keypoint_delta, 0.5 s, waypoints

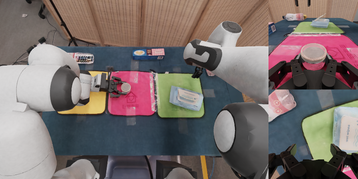R 350 722 395, 0 100 1, -33 2 -94, 85. L -56 835 325, 94 33 -1, -1 0 -100, 55. Camera 853, 0 93 36, 100 0 0

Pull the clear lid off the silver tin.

R300493466480502506515498487 L500500500500500521500500479
